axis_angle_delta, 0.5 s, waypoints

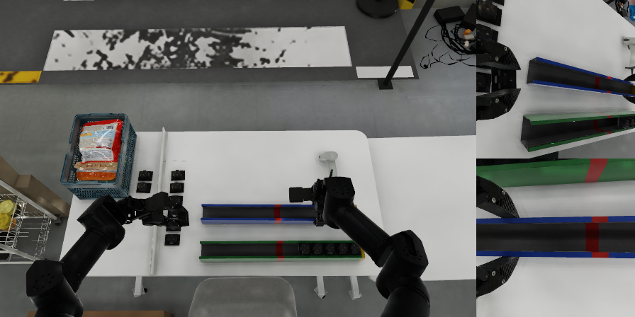R 487 -281 40, 0 0 -100, 100 -5 0, 62. L 478 204 90, 11 -61 -79, -99 -10 -6, 32. Camera 70 6 1362, 45 0 -90, -4 -100 -1

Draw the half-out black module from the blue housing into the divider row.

right position: 0.0 0.2 0.0; rotation: -0.30 -0.69 -0.65 0.3; gripper: 2.1
left position: -3.9 1.6 0.0; rotation: -0.02 0.06 1.00 21.2; gripper: 0.0
